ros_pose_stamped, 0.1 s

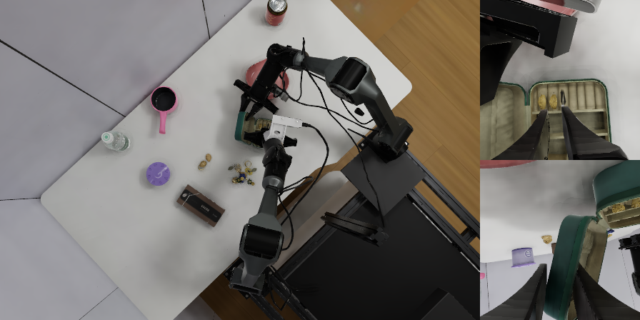R 366 -43 75, -20 82 -53, -98 -13 17, 23. L 281 -58 76, 38 -29 -88, -77 -63 -13, 13. Camera 216 134 1436, 4 -5 -100, -69 -72 0
right_pose: {position: {x: 0.3662, y: -0.0425, z: 0.0749}, orientation: {x: -0.633, y: 0.605, z: 0.407, w: 0.258}}
right_gripper: {position: 0.0231}
left_pose: {position: {x: 0.2810, y: -0.0584, z: 0.0757}, orientation: {x: 0.869, y: -0.429, z: 0.243, w: 0.045}}
left_gripper: {position: 0.0131}

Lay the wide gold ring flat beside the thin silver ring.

right_pose: {position: {x: 0.3668, y: -0.0444, z: 0.0739}, orientation: {x: -0.633, y: 0.608, z: 0.405, w: 0.258}}
right_gripper: {position: 0.0213}
left_pose: {position: {x: 0.2715, y: 0.0008, z: 0.0775}, orientation: {x: 0.886, y: -0.435, z: 0.160, w: 0.022}}
left_gripper: {position: 0.0250}
